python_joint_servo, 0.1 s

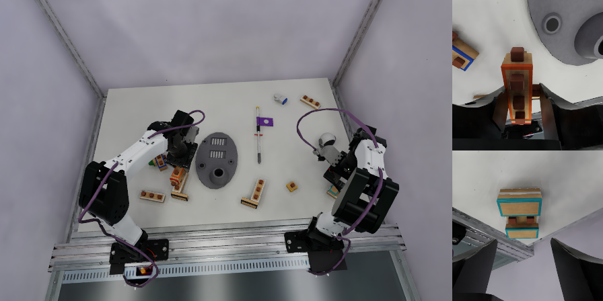R joints -31 82 55 -63 0 -77, 175 -450 78, 0 0 -100, 72 -70 0, 84. L joints -29 96 73 -54 0 -7, 277 150 90, 20 -11 -97, -38 -93 3, 42. Camera -179 4 974, 50 -2 -86, -6 -100 -1
right.servo_j([-0.548, 1.425, 0.966, -1.095, 0.003, -1.337])
right.gripper.move(0.084)
left.servo_j([-0.509, 1.672, 1.273, -0.940, -0.003, -0.117])
left.gripper.move(0.042)

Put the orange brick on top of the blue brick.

left.servo_j([-0.413, 1.725, 1.347, -0.960, -0.065, -0.244])
left.gripper.move(0.000)
